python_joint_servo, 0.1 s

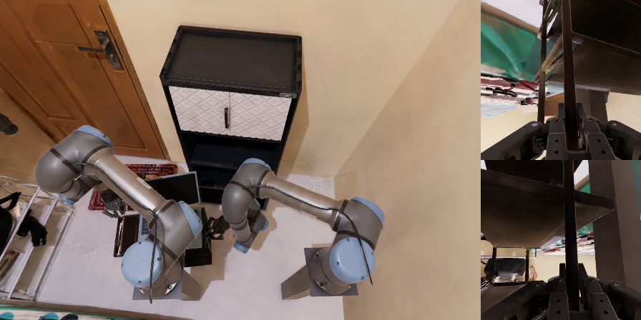R joints -33 -194 -87 57 141 144, 221 190 502, -42 80 -42, -89 -46 1, 16. L joints -38 -169 -77 -77 108 13, 310 613 521, -71 -40 -57, 49 -87 0, 15. Camera -137 40 1870, 51 -3 -86, -2 -100 2
right.servo_j([-0.570, -3.381, -1.514, 1.003, 2.466, 2.505])
right.gripper.move(0.016)
left.servo_j([-0.669, -2.951, -1.337, -1.350, 1.892, 0.219])
left.gripper.move(0.015)

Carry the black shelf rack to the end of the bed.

right.servo_j([-0.545, -3.384, -1.485, 1.003, 2.450, 2.532])
right.gripper.move(0.000)
left.servo_j([-0.652, -2.965, -1.298, -1.373, 1.908, 0.229])
left.gripper.move(0.000)
